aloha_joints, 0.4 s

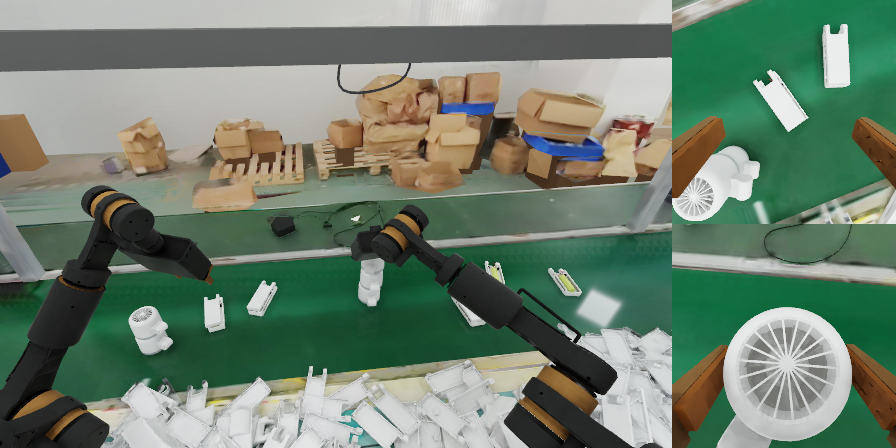R joints 158 -109 42 47 16 -74 -144, 700 -83 150, 62 15 -77, 24 -97 0, 59. L joints -129 -89 116 -105 -14 114 -18, 589 331 172, 41 -11 -90, -26 -97 0, 72. Base. Camera 54 1 654, 84 1 -54, 1 -100 -1
[-2.243, -1.553, 2.032, -1.830, -0.241, 1.984, -0.316, 1.00, 2.762, -1.902, 0.738, 0.825, 0.281, -1.291, -2.509, 0.82, 0.000, 0.000, 0.000]

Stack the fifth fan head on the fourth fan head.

[-2.243, -1.553, 2.032, -1.830, -0.241, 1.984, -0.316, 1.00, 2.762, -1.902, 0.738, 0.823, 0.281, -1.291, -2.509, 1.00, 0.000, 0.000, 0.000]
